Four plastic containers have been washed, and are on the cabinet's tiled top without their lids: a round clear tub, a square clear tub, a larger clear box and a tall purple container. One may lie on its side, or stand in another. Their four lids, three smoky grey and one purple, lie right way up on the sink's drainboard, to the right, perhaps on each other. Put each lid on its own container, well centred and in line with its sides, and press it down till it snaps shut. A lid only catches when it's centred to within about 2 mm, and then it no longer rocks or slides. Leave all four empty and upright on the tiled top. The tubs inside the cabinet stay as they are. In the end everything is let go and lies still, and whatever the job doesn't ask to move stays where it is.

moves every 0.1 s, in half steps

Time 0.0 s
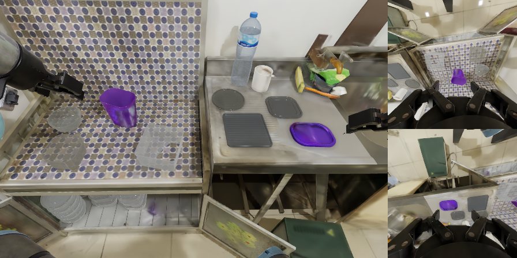C547 R603593331506587548401498515087 L421590357508587549401501513087

L515506510500508502460
L528514517500516504460
L566534542497536510460
L592546557494552515460
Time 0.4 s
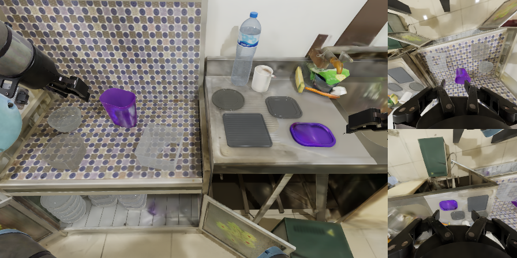C547 R603593331506587548401498515087 L428593362511587547404498526051

L618558574494566519468
L622558576494568519478
L626562579494568519488
L626560579494570521500
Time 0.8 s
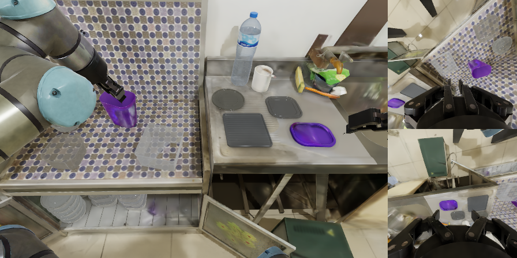C547 R603593331506587548401498515087 L450604375518591537424489564024

L626562579494570521500
L626560579494570519500
L626562579494570519500
L626560579494570519500
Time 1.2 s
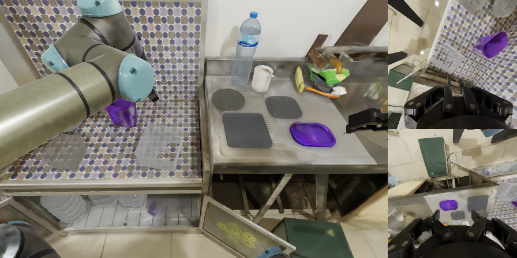C547 R603593331506587548401498515087 L473615390520595525461484591024

L624562579494570521500
L624562577492570519500
L624564577492570519500
L624562577494570519500
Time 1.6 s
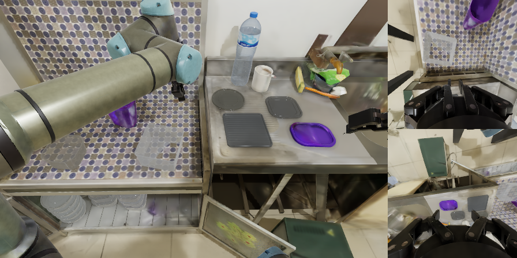C547 R603593331506587548401498515087 L495626404516598512505487599024

L624564577494570521500
L624562579494570521500
L618560576494566519500
L611558571494562517500
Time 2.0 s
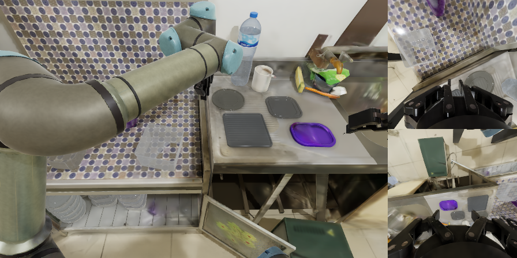C547 R603593331506587548401498515087 L517636418507600504547493588024

L590550557494552513500
L575540549497542512500
L547528530497528508500
L534520522499518506500
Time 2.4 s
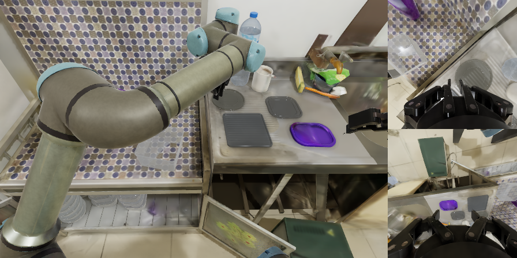C547 R603593331506587548401498515087 L529643425501600500567499574024

L513510508498508504500
L507506505
hold
hold
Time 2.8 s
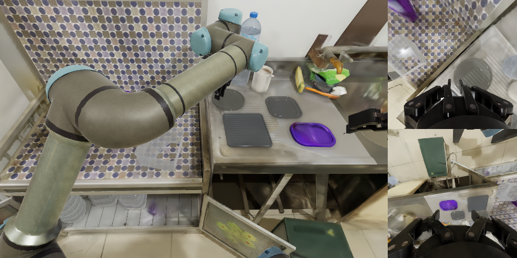C547 R603593331506587548401498515087 L530644426500600500569501572024

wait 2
L502522500
L502542500
L502560500502502500500
L502564498
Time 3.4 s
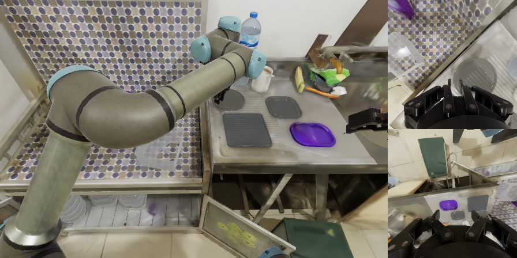C547 R603593331506587548401498515087 L530651426500600500569500572024

L502548498
L500526500
L500510500
L500506500
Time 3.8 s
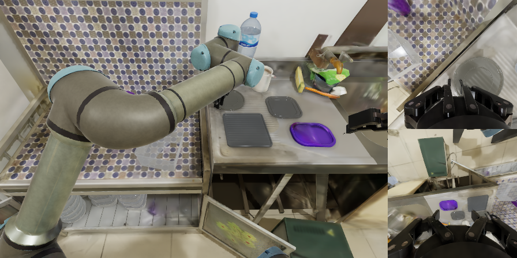C547 R603593331506587548401498515087 L531656426500600501570500572024

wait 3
L498502500
L498504500
L500506500
hold
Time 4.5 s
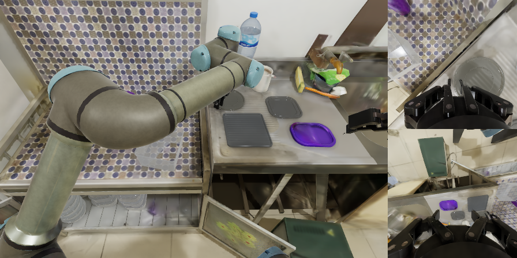C547 R603593331506587548401498515087 L531657426499600501570500572024

L500504500
L500504500
L500506500
L500504500
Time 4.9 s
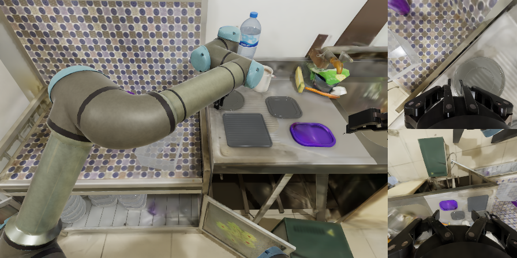C547 R603593331506587548401498515087 L531657426500600501570500572024

L500506500
L500506500
L500506500
L500500500
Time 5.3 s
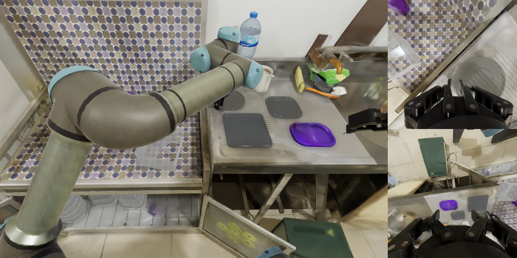C547 R603593331506587548401498515087 L531657427500600501570500572024

hold
L500498500
hold
hold
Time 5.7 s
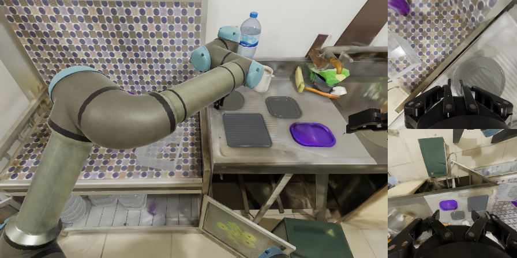C547 R603593331506587548401498515087 L531657427499600501570500572024

hold
hold
L500500500500500500475
L500500500500500500475
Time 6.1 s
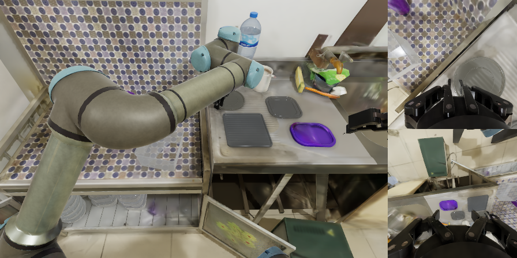C547 R603593331506587548401498515087 L531657427499600501570500572017

L500500500500500500475
L500500500500500500490
L500500500500500500495
L500500500500500500495
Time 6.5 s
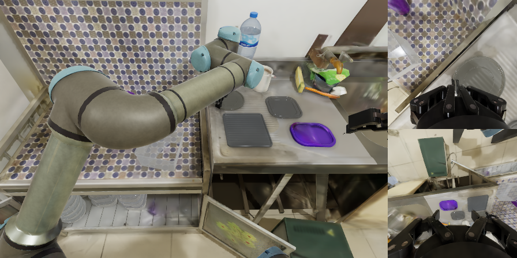C547 R603593331506587548401498515087 L531657427499600501570500572005

L500500500500500500495
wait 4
L500486500
L500474500
L480442502500496500495
L459420503500494500495
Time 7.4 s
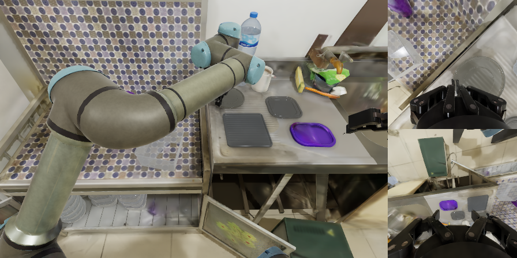C547 R603593331506587548401498515087 L529652427499600500569501572005

L423398507502488498495
L402396509502486498495
L384396509500482498495
L384396509500482500495
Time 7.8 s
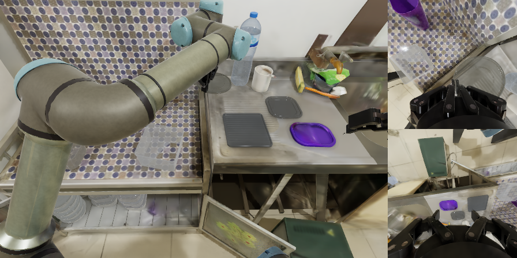C547 R603593331506587548401498515087 L512634428499600500562500578005

L380404510500482500495
L378412510500482500495
L366442511500482500495
L360462510500482498495
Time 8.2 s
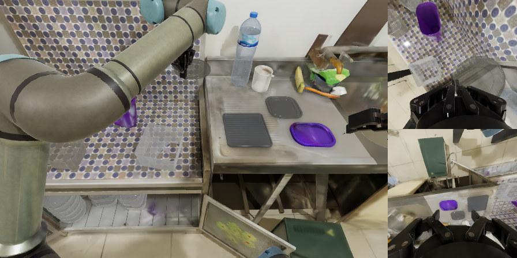C547 R603593331506587548401498515087 L489621430499600500553501585005

L350486511500482500495
L348490513500482500495
L348494511500482500495
L348494511502482500495
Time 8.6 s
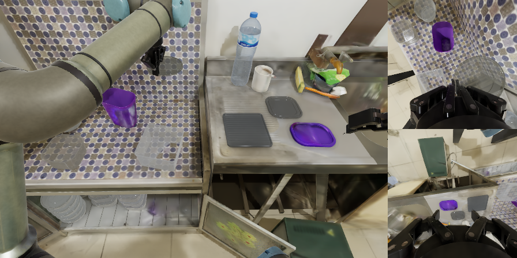C547 R603593331506587548401498515087 L462620432499600499543501590005

L348494511502482500495
L348496513502482500495
L348496513500482498495
L348496511500482498495
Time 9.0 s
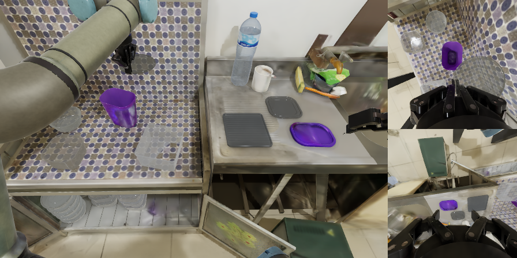C547 R603593331506587548401498515087 L434620435499600500532501595005

L348496511500482500495
L350502511500482500495
L362526512500482500495
L370546511500482500495
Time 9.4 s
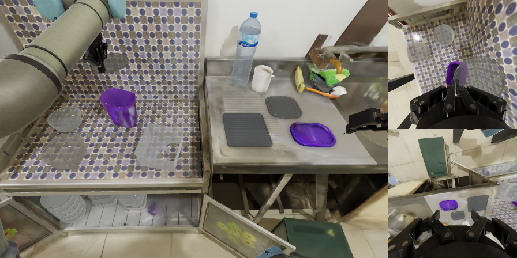C547 R603593331506587548401498515087 L408622437499600500521501598005

L388582509500482500495
L396602508498482500495
L405618505498482500495
L405618507500482500495
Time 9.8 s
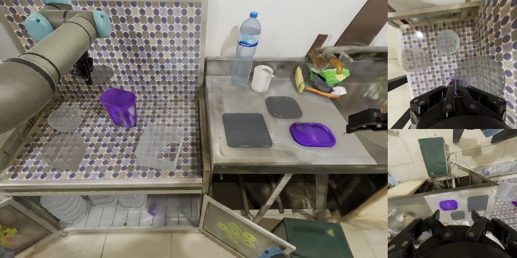C547 R603593331506587548401498515087 L390640438499600499510501599005

L409612506500484500495
L413608506500484500495
L429588506500486500495
L441574503500488500495
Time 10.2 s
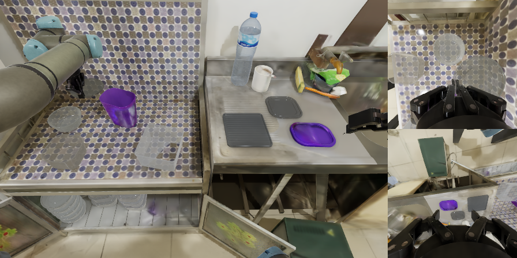C547 R603593331506587548401498515087 L375658440499600499501501600005

L462546502500492500495
L474532501
L490514501
L494508499
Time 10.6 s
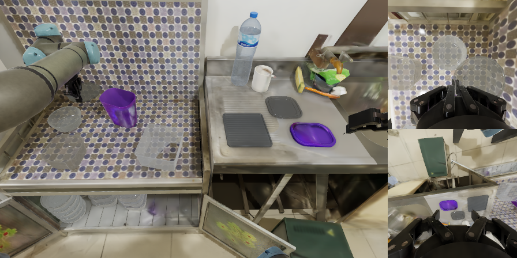C547 R603593331506587548401498515087 L371663440499600499498501600005

hold
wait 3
L491504491
L482510482
L459520457
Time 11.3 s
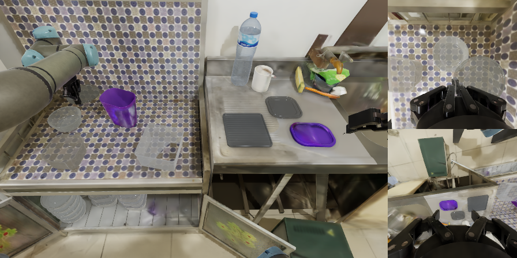C547 R603593331506587548401498515087 L369665438499600499498501600005

L442528441498500500495
L426536425
L424538425
L430538430
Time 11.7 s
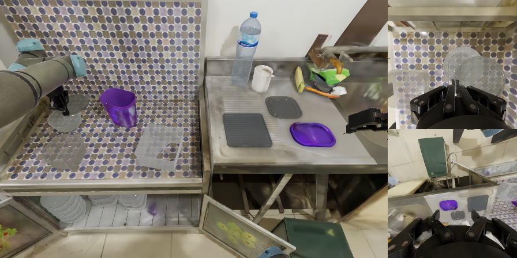C547 R603593331506587548401498515087 L356672425500600497498503600005

L437538438
L457532457
L469526470
L489516489
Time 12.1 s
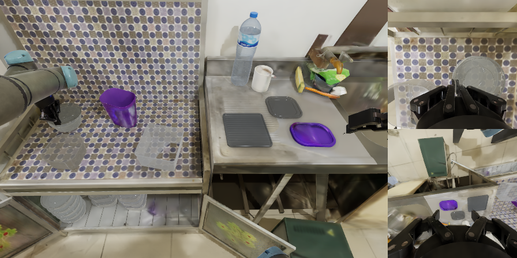C547 R603593331506587548401498515087 L348679417500600498498502600005

L494512495
L500506500
L500506500
hold
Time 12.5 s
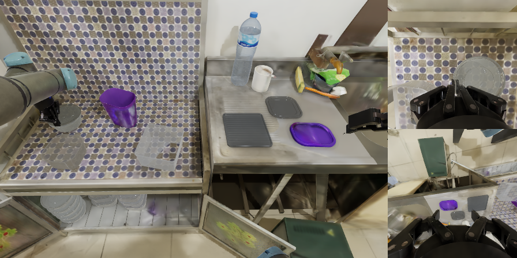C547 R603593331506587548401498515087 L348680417500600498498502600005

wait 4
L500504500
L500506500
L500506500
L500506500
L500506500
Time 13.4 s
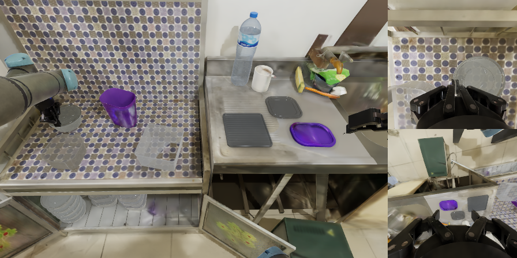C547 R603593331506587548401498515087 L348681417500600498498502600005

L500506500
L500506498
L500506498
L500504498
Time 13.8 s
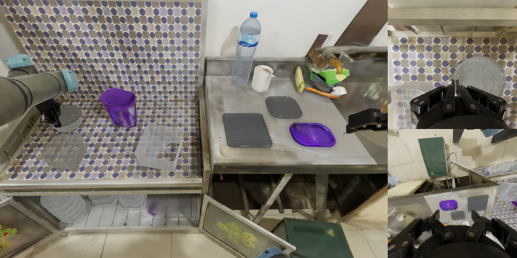C547 R603593331506587548401498515087 L348682417500600498498502600005

L500504500
L500504500
L500504500
L500504498
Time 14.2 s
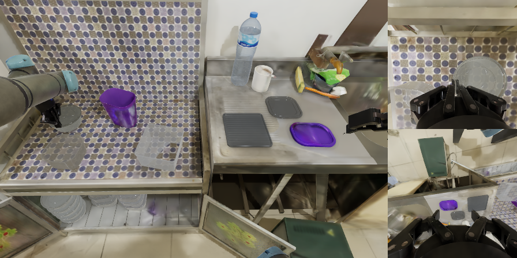C547 R603593331506587548401498515087 L348682417500600498498502600005

L500506498
L500506500
L500506500
L500504500
